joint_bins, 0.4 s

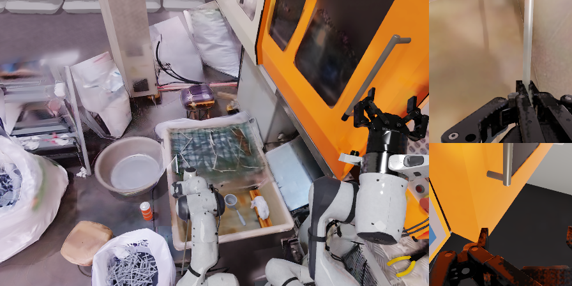R joints -24 -53 2 -98 -6 161 4, 206 -251 1424, 82 -37 43, 40 91 0, 87. L joints -1 54 4 -95 -1 134 10, 589 226 196, -26 4 -96, 15 99 0, 7. Camera -219 252 1748, 67 -13 -73, -12 -99 6

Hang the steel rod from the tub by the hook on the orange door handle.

128 128 128 128 128 128 128 253 127 99 125 130 127 101 129 1
